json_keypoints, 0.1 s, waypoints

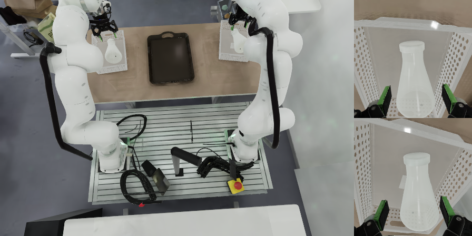R 677 -441 104, -20 -2 -98, 15 -99 -1, 82. L 652 400 104, -20 -4 -98, 20 -98 0, 82. Camera -260 21 1039, 35 -2 -94, -7 -100 -1
{"right": {"points": [700.7, -438.4, 221.5, 669.8, -390.8, 104.2, 684.7, -491.5, 103.5]}, "left": {"points": [675.5, 405.6, 221.6, 662.1, 350.5, 104.2, 641.4, 450.2, 104.0]}}

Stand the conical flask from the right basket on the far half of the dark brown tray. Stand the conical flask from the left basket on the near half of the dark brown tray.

{"right": {"points": [706.1, -441.6, 219.6, 673.5, -393.9, 102.7, 687.5, -494.8, 102.0]}, "left": {"points": [680.0, 408.6, 219.5, 666.0, 353.3, 102.3, 643.7, 452.6, 102.3]}}
